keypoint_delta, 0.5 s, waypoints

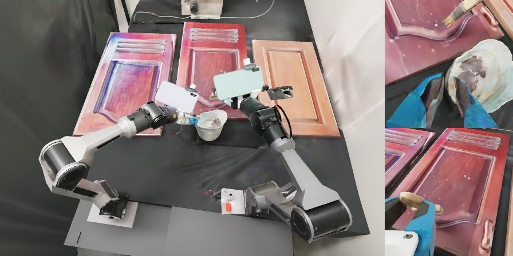R 116 666 534, -21 54 82, 97 -1 25, 25. L 11 782 482, 45 76 46, 84 -19 -50, 8. Camera 883, -1 88 48, 100 1 0

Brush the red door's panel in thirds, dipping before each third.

R504402450519521488470522477 L500500500496501502504499498
